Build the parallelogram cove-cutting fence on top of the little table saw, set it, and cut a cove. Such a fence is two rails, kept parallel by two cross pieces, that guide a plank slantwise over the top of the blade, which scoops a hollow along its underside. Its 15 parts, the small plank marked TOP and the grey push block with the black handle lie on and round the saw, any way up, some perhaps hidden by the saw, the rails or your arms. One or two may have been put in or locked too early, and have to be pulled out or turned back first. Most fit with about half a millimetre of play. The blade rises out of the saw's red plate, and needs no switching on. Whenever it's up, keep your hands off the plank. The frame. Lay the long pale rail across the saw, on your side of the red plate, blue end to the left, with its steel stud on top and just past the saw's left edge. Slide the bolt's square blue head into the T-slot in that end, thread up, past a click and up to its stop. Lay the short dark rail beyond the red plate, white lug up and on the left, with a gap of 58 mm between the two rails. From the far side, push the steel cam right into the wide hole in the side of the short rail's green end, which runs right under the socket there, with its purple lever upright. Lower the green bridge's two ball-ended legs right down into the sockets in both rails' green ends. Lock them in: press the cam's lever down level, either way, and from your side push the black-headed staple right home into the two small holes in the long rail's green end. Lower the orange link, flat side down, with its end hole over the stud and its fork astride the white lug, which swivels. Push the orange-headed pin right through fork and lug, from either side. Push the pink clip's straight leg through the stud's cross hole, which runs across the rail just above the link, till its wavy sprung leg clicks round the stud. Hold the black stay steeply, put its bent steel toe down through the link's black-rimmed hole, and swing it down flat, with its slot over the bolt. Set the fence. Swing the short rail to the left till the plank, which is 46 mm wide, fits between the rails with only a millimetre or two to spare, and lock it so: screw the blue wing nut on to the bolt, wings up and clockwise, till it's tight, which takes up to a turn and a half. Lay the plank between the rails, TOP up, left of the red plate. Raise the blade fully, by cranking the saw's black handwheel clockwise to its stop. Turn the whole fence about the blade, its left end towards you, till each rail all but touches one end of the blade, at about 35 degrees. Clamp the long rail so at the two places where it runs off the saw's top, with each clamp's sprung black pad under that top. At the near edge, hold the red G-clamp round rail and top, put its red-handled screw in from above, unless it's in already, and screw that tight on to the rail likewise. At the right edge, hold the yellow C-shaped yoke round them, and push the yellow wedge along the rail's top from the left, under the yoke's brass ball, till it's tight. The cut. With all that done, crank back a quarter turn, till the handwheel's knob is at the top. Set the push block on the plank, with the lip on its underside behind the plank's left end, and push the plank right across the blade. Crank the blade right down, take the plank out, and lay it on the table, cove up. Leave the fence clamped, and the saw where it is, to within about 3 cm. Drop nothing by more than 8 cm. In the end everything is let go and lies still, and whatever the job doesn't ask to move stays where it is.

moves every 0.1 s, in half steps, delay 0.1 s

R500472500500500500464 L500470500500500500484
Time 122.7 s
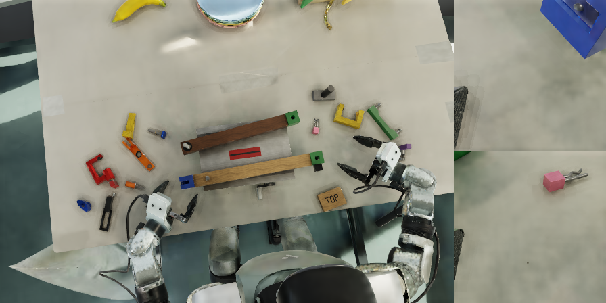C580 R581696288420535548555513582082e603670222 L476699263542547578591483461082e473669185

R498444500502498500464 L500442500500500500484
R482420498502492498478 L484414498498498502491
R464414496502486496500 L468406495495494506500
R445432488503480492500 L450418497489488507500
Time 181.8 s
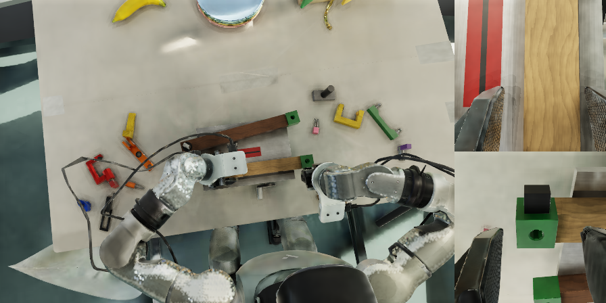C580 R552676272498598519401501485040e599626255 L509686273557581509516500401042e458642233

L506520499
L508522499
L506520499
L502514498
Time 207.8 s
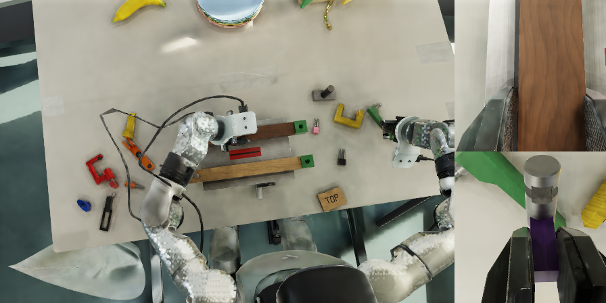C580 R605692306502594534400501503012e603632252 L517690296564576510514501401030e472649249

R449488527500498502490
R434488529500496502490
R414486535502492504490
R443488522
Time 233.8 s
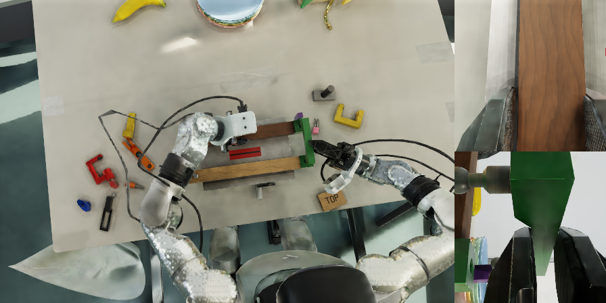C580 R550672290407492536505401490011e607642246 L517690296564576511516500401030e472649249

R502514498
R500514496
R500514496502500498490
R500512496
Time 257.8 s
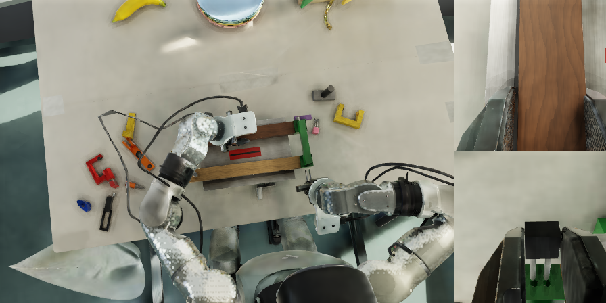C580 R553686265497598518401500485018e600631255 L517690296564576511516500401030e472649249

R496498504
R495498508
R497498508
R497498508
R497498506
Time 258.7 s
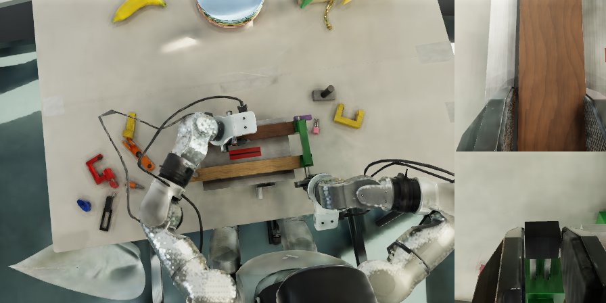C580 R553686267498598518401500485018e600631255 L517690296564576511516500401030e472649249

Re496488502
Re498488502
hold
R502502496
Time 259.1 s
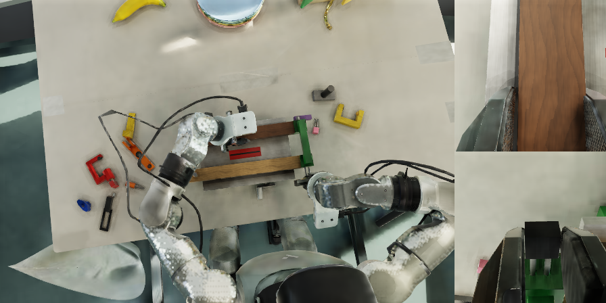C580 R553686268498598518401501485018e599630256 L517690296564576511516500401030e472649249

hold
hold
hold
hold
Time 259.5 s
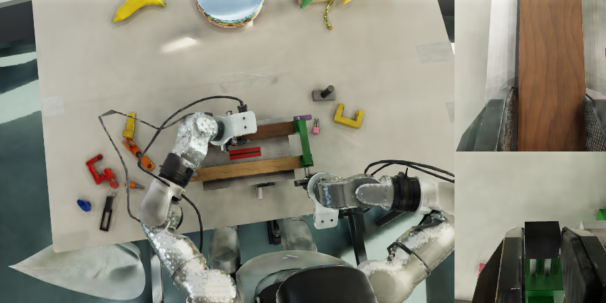C580 R553686268497598518401500485018e599630256 L517690296564576511516500401030e472649249

hold
hold
R497500506
R497500512
R497500510
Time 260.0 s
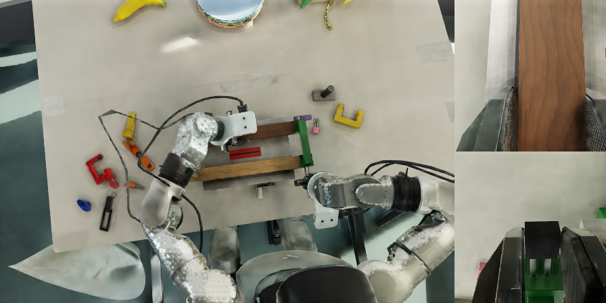C580 R553686268497598518401500486018e599630256 L517690296564576511516500401030e472649249

R497500512
R497500514
R497500512
R497500512
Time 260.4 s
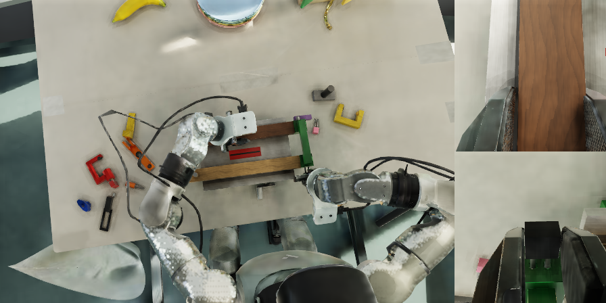C580 R552686271498598518401500486018e598630256 L517690296564576511516500401030e472649249

R497498514
R497498512
R497498514
R496500516498498502490
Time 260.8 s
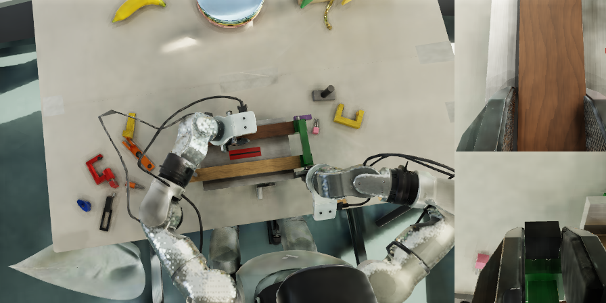C580 R552686273497598518401500486018e598630257 L517690296564576511516500401030e472649249

R497500514
R497498506
R496498504
R496498502
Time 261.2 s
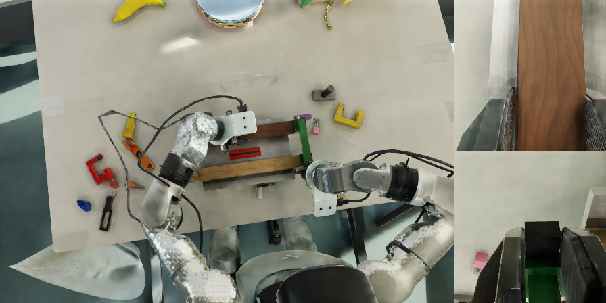C580 R552686274497599516401499485018e597630257 L517690296564576511517501401030e472649249

R498498504
R498498502
R498498502
hold
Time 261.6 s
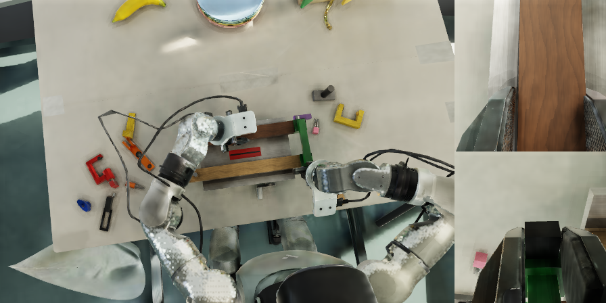C580 R552686274497599516401500485018e597630257 L517690296564576511517501401030e472649249

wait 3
R498498504
R497498506
R499498508
R499498510
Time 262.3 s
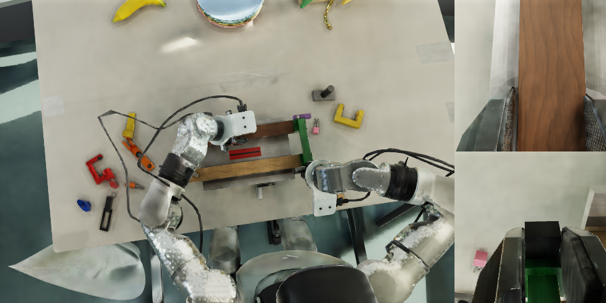C580 R552686275498599516401500485018e597630258 L517690296563576512517501401030e472649249

R499498508
R499498506
R500498504 L502500496
R500498504
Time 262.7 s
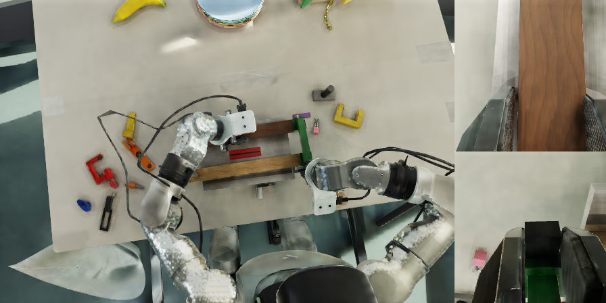C580 R552686275498599516401500484018e597630258 L516690297563577512518501402030e472649249

R500498504
R500498504
R500498504
R500498504
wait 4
R500498502502500500514
R500498500500500500512
R500500500500500500509
hold
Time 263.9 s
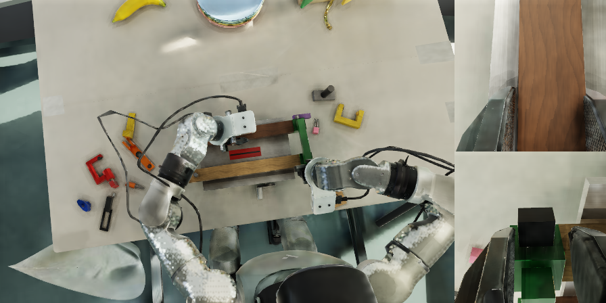C580 R551686275496599516401499485028e597629258 L516690296563577511517501401030e472648249

hold
hold
L500500500500500500514
L500500500500500500512
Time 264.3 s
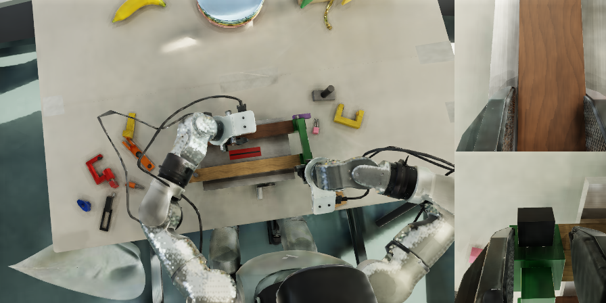C580 R551686275496599516401499485028e597629258 L516690296563577511517500401031e472649249

L500500502500498500509
L489504511502492502500
L489504509500492502500
L491502507
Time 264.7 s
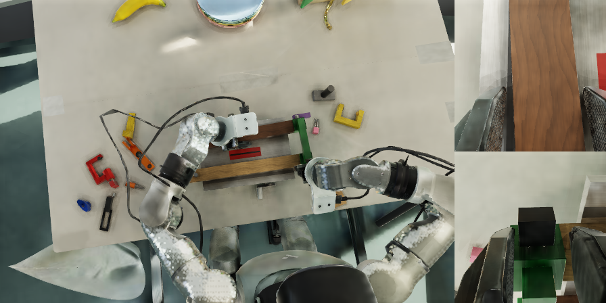C580 R551686276496599516401499485028e597629258 L518690295564576509514500401040e472649249

L494502503
hold
hold
hold
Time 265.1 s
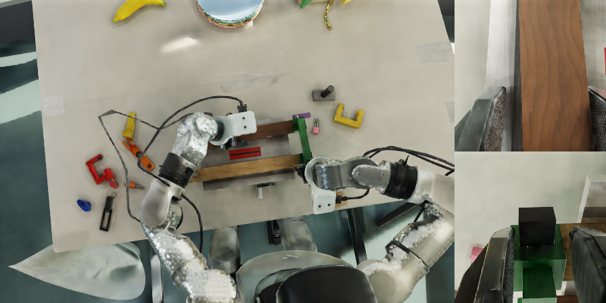C580 R551686276496599516401499485028e597629258 L517690296564576510516500401040e472648249

R500474496 L484474496
R501448492 L468448495
R506438503504502504500 L451440491503506506500
R511444511505502509500 L445446488507512509500
R514454520507504511500 L443460488507512511500
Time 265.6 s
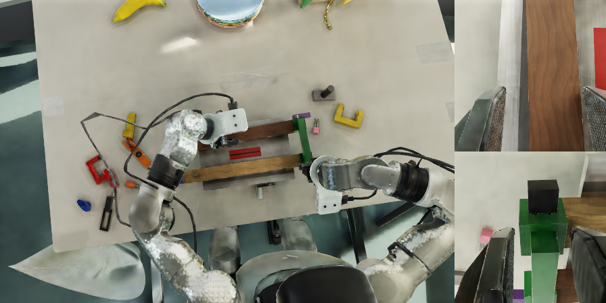C580 R553678276497598519401500486028e598626255 L510683295562578511516501401040e468644247

R517464532511506513500 L437468489510514515500
R520476542514506516500 L431472491510516519500
R523480551518506516500 L423472490512516521500
R516488538515504510500 L446484494506510515500
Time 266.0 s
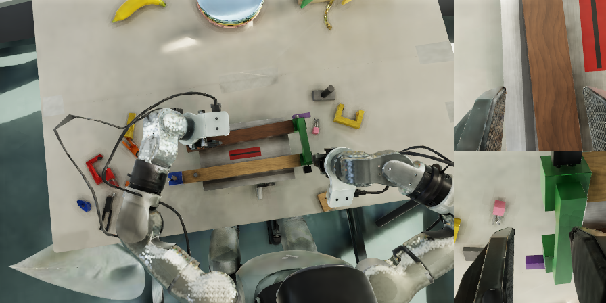C580 R557673282491596526401494490028e602624251 L498676293556582510508507401040e464639244

R512510534513504509500 L447486492508512517500
R514532536513506511500 L435484491510514519500
R521542545517508512500 L421482489512516523500
R521550547517508510500 L418486491511518525500
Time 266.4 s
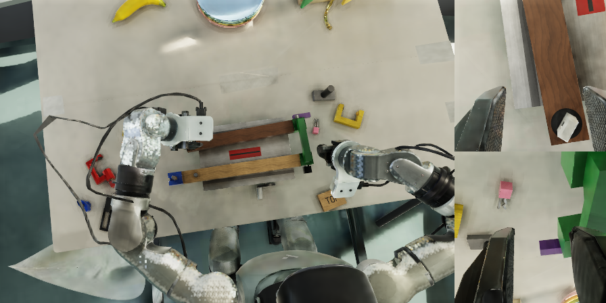C580 R560676288486594533401488492028e604626249 L487673291548587511499513401040e462636241

R519558546517508510500 L420488491513518528500e495474491
R516554540515506510500 L430492492511516525500e497474492
R514554540515506510500 L435498489509516525500
R516558542517506510500 L437506489509518525500
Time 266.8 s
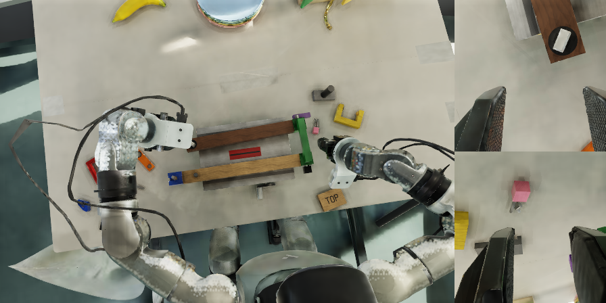C580 R564687294483590540402483496028e605630249 L474670290535593514486519403040e462632240

R516554540515506508500 L439504489509516525500
R509526529512504505500 L433502491513518530500
R504504517508502503500 L425502490514520534500
R499496508 L417504489516524538500
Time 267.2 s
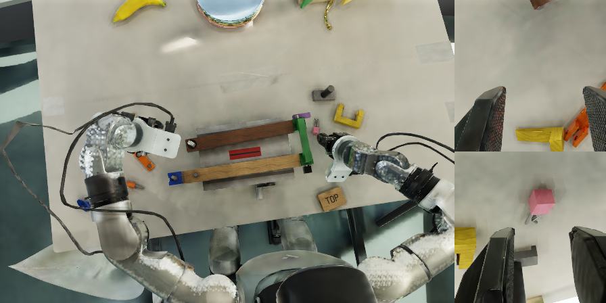C580 R566695299481587546402479498028e605635250 L464670289523596517472523407040e461631239

R498498504 L415506489516524538500
L419514487516524538500
L423522488514524540500
L433540489514526540500
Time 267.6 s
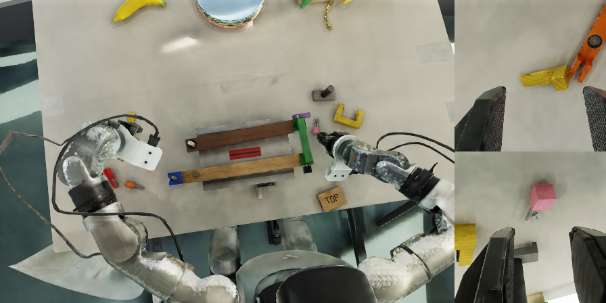C580 R566695299481586547402479498028e605635250 L450671289506596527454527415040e461631238

L439554487512524539500
L453572487510522537500
L472578495509522533500e484504464
L482568500509518527500e489504475
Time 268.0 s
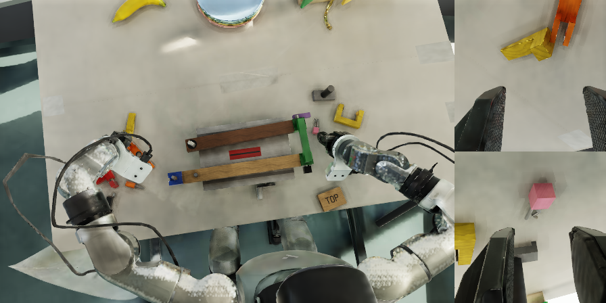C580 R566695299480586547402479498028e605635250 L441679287490593536437523426040e458631233

L484560498508514523500
L484552496506508519500
L484540498504506517500
L486532498503504512500
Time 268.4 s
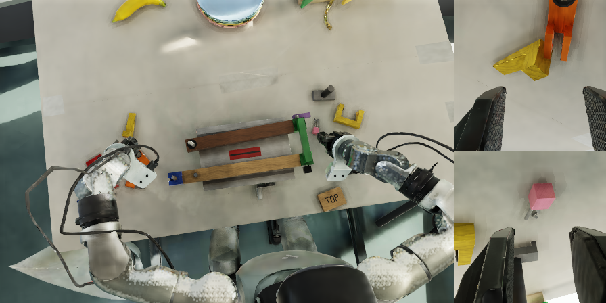C580 R566695299480586547402479498028e605635250 L440689288484589543428519433040e456632229

L484526496501502512500
L488524495501502510500
L488522495501502508500
L488522495501502508500
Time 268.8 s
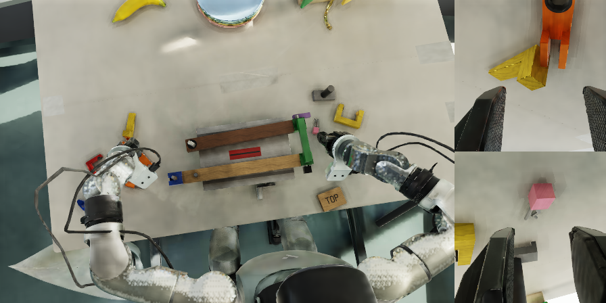C580 R566695299480586547402479498028e605635250 L440693288481587545425517436040e456634229

L487522495501502510500
L488520495499502508500
L490512495
L491508493
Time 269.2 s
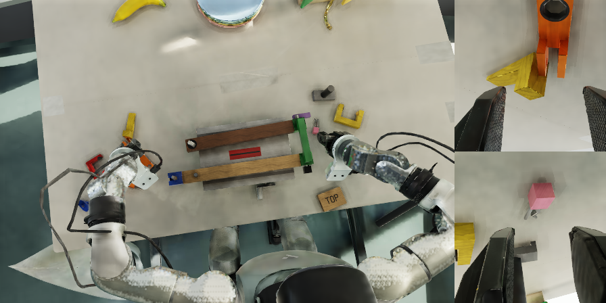C580 R566695299480586548402479498028e605635250 L439695288480586547424516437040e456635229

L489506491
L489506491
L487506491
L489504493
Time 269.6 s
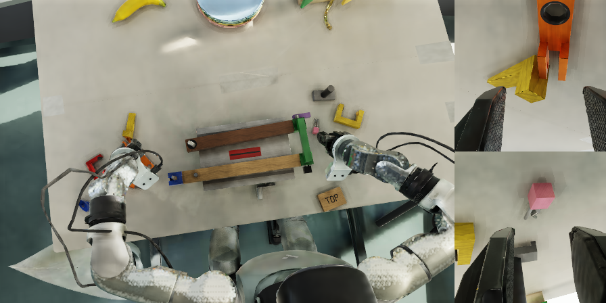C580 R566695299480586548402479498028e605635250 L439696288479586547423516438040e456635229

L492502495
L496502498
hold
hold
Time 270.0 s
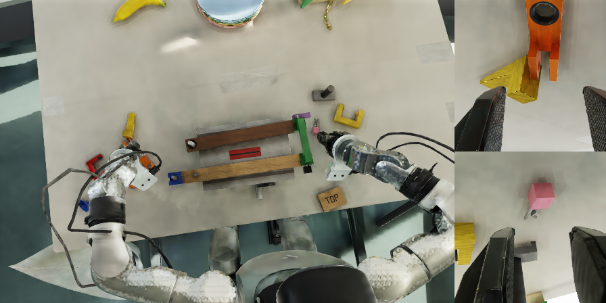C580 R566695299480586548402479498028e605635250 L438696287478586546424514437040e456635229

hold
hold
R498512504
R493524509
R495530513
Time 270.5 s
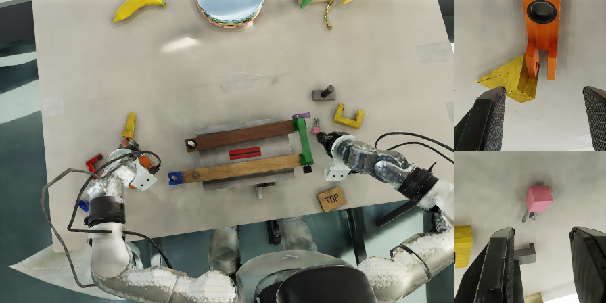C580 R565696300480586547402478497028e604636250 L438696287478586546424514437040e456635229

R501528512
R503522508
R501518508
R501516508
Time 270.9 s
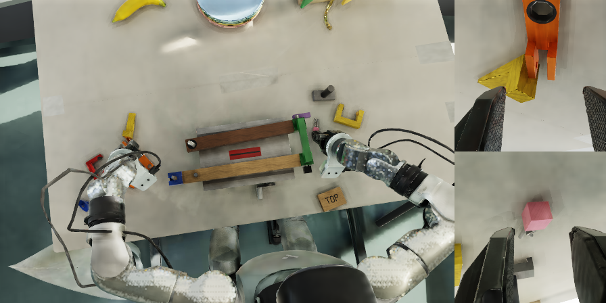C580 R564701301479586547402478497028e603639253 L438696287478586546424514437040e456635229

R501516508
R503516506
R501516506
R501512506
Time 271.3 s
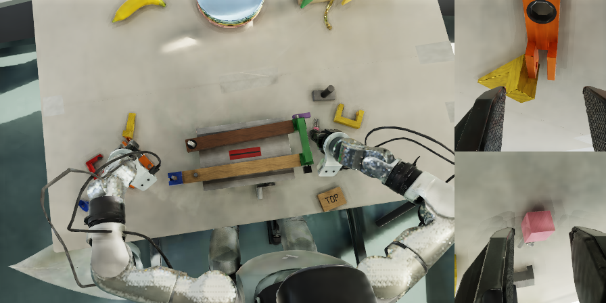C580 R563703303479586548402478497028e601640254 L438696287478586546424514437040e456635229

R504508504
R504504500
R504502500
R502502498
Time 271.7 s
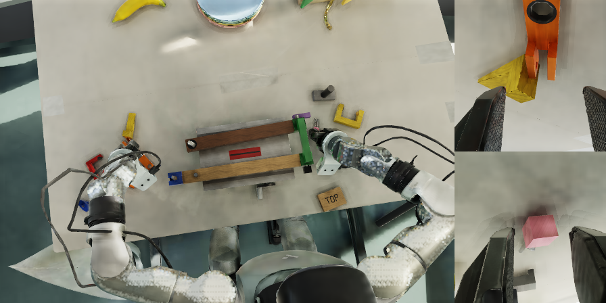C580 R563704304480586548402478498028e601641254 L438696287478586546424514437040e456635229

R502502498
hold
hold
R502500500500500500471
R502500500500500500471
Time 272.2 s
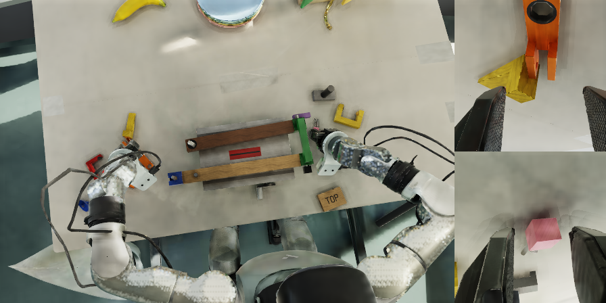C580 R563705303480586547402479498022e601641254 L438696287478586546424514437040e456635229

R500500502500500500485
R500500502500500500486
R500500500500500500486
hold
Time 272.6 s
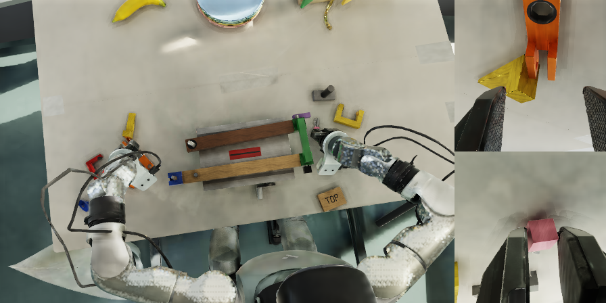C580 R564705303480586548402479498015e601641254 L438696287478586546424514437040e456635229

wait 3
R509470489
R519442476498498500490
R509408471494496497490
R493392473492494497490
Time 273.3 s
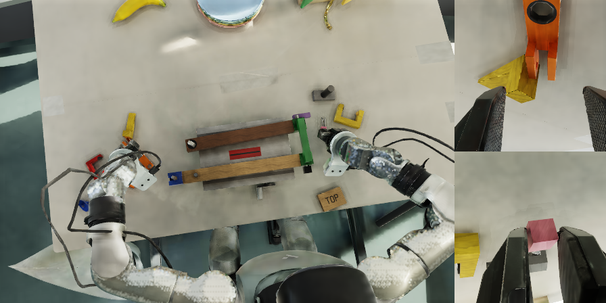C580 R567698302482586548402481498015e603636252 L438696287478586546424514437040e456635229

R485386474490492497490
R485386472486492497490
R457404465485492494490
R434418459483490492490
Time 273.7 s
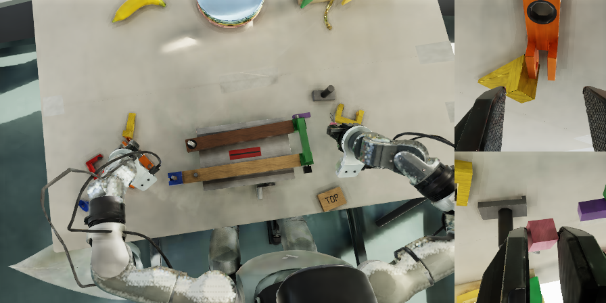C580 R565676299484588545401485494015e604627249 L438696287478586546424514437040e456635229

R422456459483492490490
R420480461485492492490
R423496466487496493490e457510546
R423500470490498495490e451510543
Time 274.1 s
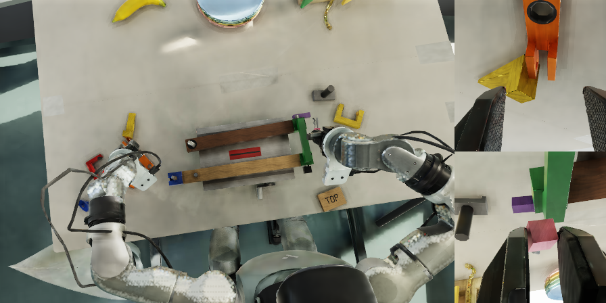C580 R552668293487592537401491488015e598624255 L438696287478586546424514437040e456635229

R420500473492498497490
R424500476492498495490
R426510476492500495490
R428516478492502495490
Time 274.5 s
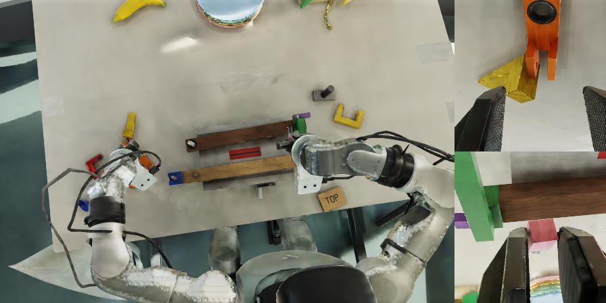C580 R537669288489594533401494484015e587625262 L438696287478586546424514437040e456635229

R428518480492502495490
R427520484492502495490e422490516
R431524487494502495490e423488510
R439526487494504495490
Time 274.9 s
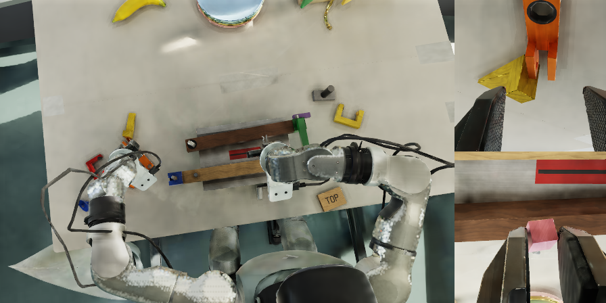C580 R523672284492595529402497482015e574625267 L438696287478586546424514437040e456635229

R459522492494504497490
R464514496
R466510496
R467510492498502498490e460492494
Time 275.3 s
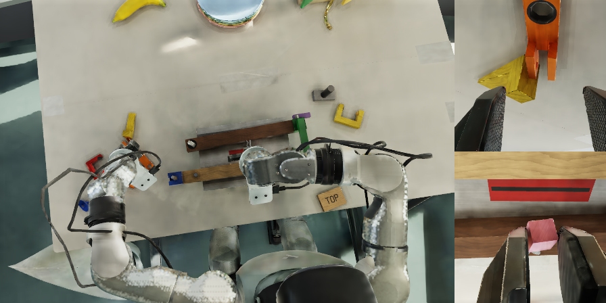C580 R515677282494596527402499482015e564625267 L438696287478586546424514437040e456635229

R472506497e467488492
R478508496
R482510496
R484506496496502500490
